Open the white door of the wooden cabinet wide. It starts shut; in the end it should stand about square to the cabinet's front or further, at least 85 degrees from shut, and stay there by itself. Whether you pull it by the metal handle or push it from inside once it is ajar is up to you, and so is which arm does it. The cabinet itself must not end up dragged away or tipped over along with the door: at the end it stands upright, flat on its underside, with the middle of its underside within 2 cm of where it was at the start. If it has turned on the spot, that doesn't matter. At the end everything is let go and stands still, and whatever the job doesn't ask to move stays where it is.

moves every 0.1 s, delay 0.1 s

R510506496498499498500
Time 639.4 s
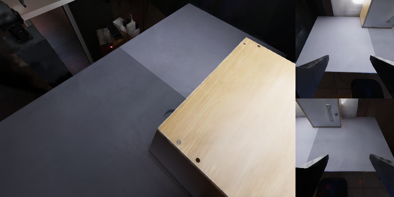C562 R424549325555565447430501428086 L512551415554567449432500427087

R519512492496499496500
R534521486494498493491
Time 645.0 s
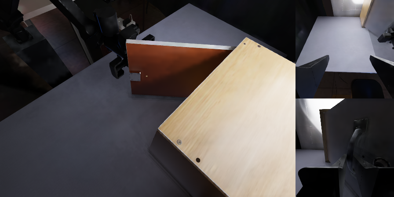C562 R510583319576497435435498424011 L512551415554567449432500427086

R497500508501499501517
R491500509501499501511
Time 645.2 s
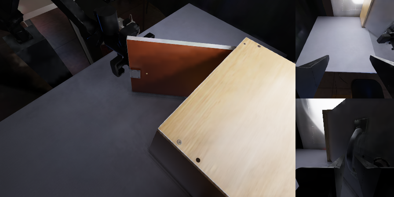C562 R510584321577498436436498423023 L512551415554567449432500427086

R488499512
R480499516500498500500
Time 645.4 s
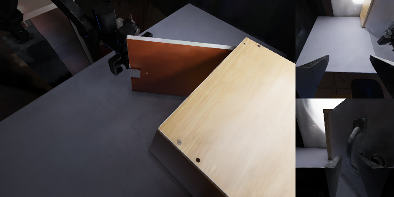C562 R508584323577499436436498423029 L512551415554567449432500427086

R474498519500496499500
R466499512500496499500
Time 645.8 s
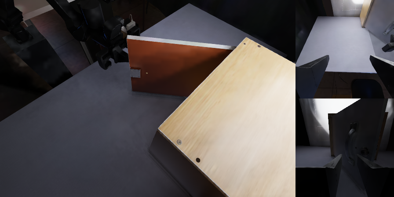C562 R497583329580499440440498420028 L512551415554567449432500427086

R465500478500496500500
R475499464500495500500
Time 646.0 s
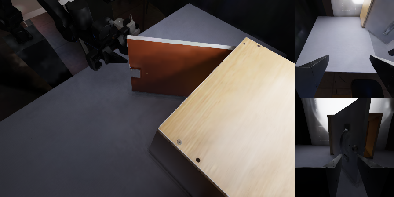C562 R489583326582499443443498418028 L512551415554567449432500427086

R485499458500494500500
R499498454500493499500
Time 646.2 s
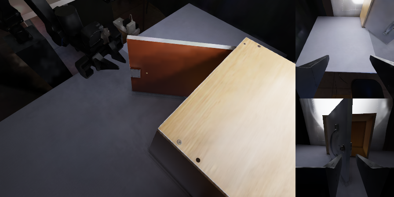C562 R485583318584499446445499416028 L512551415554567449432500427086

R508500456500492500500
R519500465500490500500
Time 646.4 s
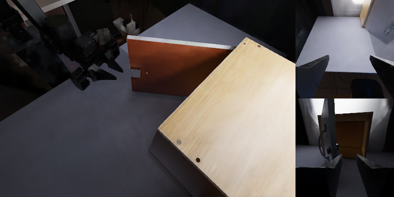C562 R485583309586498449449499414028 L512551415554567449432500427086

R526499474500488500500
R528499491501488500500
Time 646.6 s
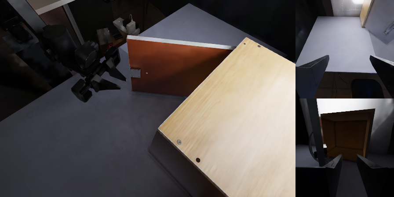C562 R489583302590499456456499410028 L512551415554567449432500427086

R525499501501489499500
R515500520500490499500
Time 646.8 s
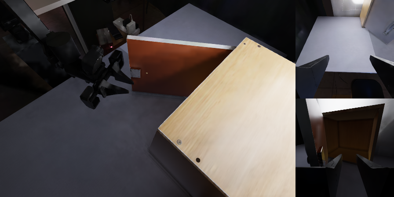C562 R494583301593499463463500407028 L512551415554567449432500427086

R506500532500491500500
R504500540500493500500
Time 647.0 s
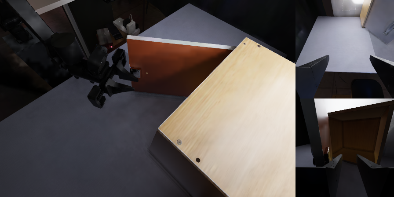C562 R497583305595499469469501405028 L512551415554567449432500427086

R506499541500495500500
R510499544500496500500
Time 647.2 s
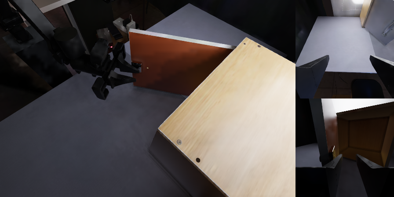C562 R498584313597499474474501403028 L512551415554567449432500427086

R513498545
R517499544500497499500
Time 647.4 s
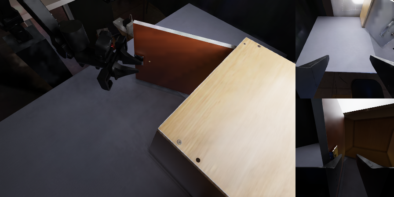C562 R500584322597499476476501403028 L512551415554567449432500427086

R520500542500497500500
R522498537499497500500
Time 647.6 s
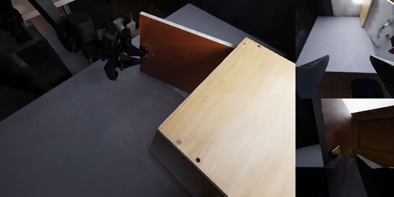C562 R504583331598499478478501402028 L512551415554567449432500427086

R524499534500498500500
R523499528500498499500
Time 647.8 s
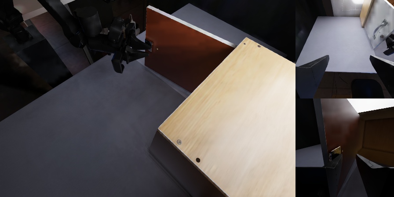C562 R508583339598499480480500402028 L512551415554567449432500427086

R521500524
R516498516
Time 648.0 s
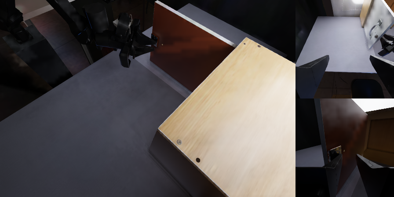C562 R513583345598498482482500402028 L512551415554567449432500427086

R512499511500499500500
R506500506
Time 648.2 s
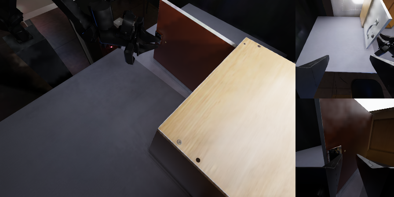C562 R516583348598498482482500402028 L512551415554567449432500427086

R502499501
hold
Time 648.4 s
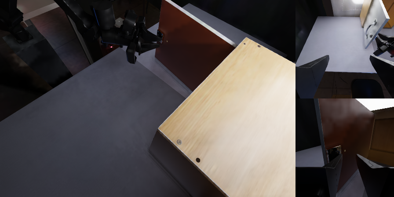C562 R517583348598499482482500402028 L512551415554567449432500427086

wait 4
R492500498
R485500498
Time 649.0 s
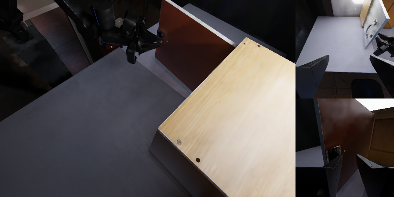C562 R516583348598499482482500402028 L512551415554567449432500427086

R474500495
R467499493
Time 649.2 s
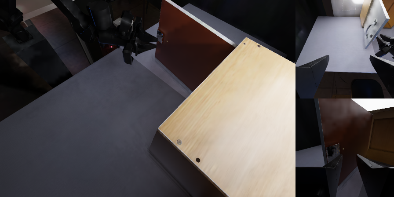C562 R512584347598499482482500402028 L512551415554567449432500427086

R468500494
R474499495
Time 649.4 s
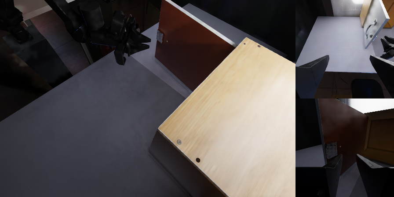C562 R506583346598499482482500402028 L512551415554567449432500427086

R482499497
R488499498
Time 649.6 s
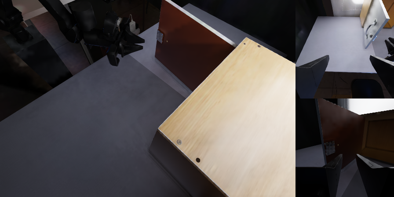C562 R501583345598499482482500402028 L512551415554567449432500427086

R494499499
hold
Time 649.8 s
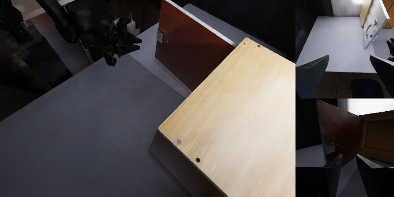C562 R499583344598499482482500402028 L512551415554567449432500427086

hold
hold
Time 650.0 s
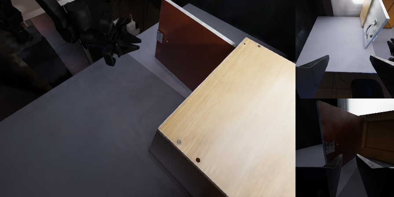C562 R499583344598498482482500402028 L512551415554567449432500427086

hold
hold
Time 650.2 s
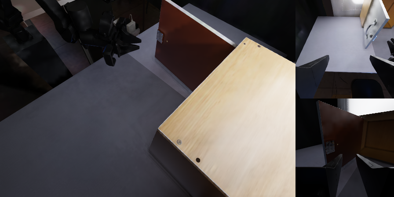C562 R499583344598498482482500402028 L512551415554567449432500427086

hold
hold
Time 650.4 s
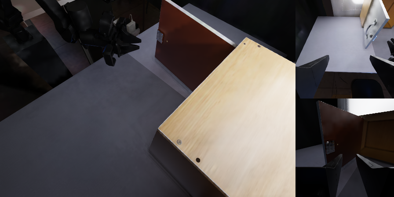C562 R499583345598498482482500402028 L512551415554567449432500427086

hold
hold
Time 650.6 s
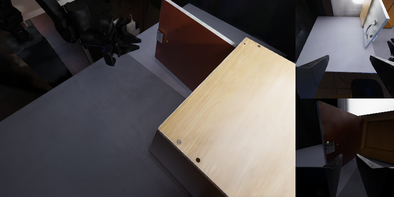C562 R499583345598498482482500402028 L512551415554567449432500427086

hold
hold
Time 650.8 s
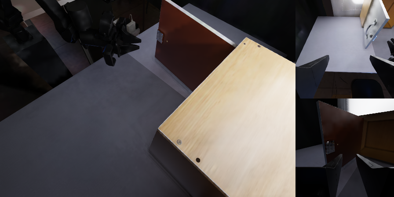C562 R499583345598498482482500402028 L512551415554567449432500427086

hold
hold
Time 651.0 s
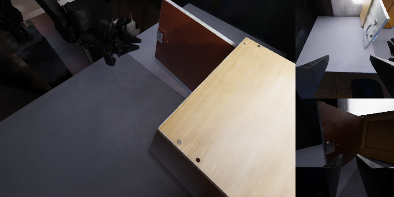C562 R499583345598498482482500402028 L512551415554567449432500427086

done
